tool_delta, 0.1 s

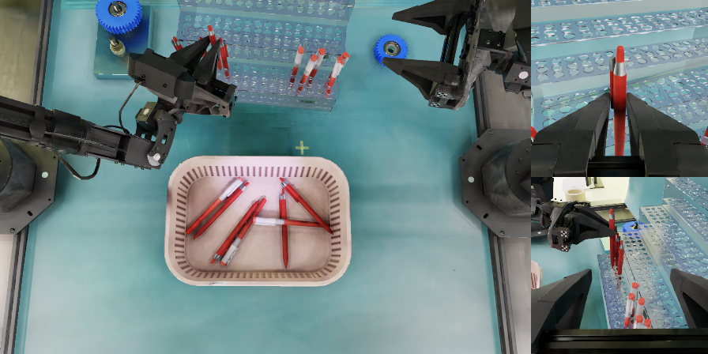R 189 525 306, -96 12 27, 27 0 96, 63. L -72 620 349, 42 11 90, 91 -2 -42, 11. Camera 793, 2 98 21, 100 -2 0

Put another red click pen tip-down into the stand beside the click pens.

R500500500500500500501 L491495500500499502489
